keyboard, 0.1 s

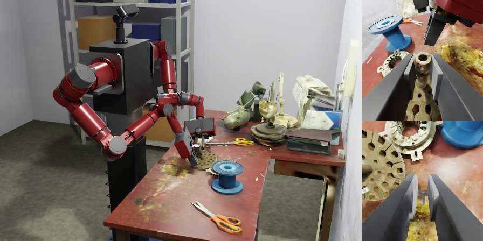R 59 794 1631, 43 90 0, -11 5 -99, 13. L 89 761 1731, -3 53 -85, -97 19 15, 17. Camera 860, 0 34 94, 100 0 0

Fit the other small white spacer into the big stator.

R> a4 r3 w8 q1 l6 x4 L> x9
